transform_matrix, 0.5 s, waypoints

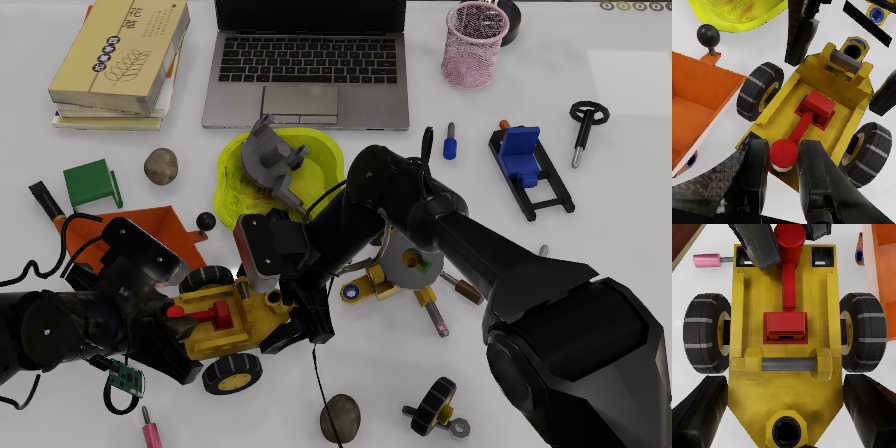R 355 41 50, -22 62 -75, 94 33 0, 74. L 324 128 91, 47 -32 -82, -64 -76 -7, 17. Camera 6 -37 726, 56 -1 -83, -1 -100 0
right matrix: -0.248 0.944 -0.218 0.355 0.709 0.330 0.623 0.041 0.660 0.000 -0.751 0.050; gripper: 0.074
left matrix: 0.605 -0.645 0.466 0.324 -0.563 -0.761 -0.322 0.128 0.563 -0.067 -0.824 0.091; gripper: 0.017

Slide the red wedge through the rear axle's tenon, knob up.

right matrix: -0.249 0.944 -0.217 0.355 0.710 0.330 0.622 0.041 0.659 0.000 -0.752 0.050; gripper: 0.067
left matrix: 0.595 -0.651 0.471 0.325 -0.562 -0.756 -0.335 0.122 0.574 -0.066 -0.816 0.090; gripper: 0.000
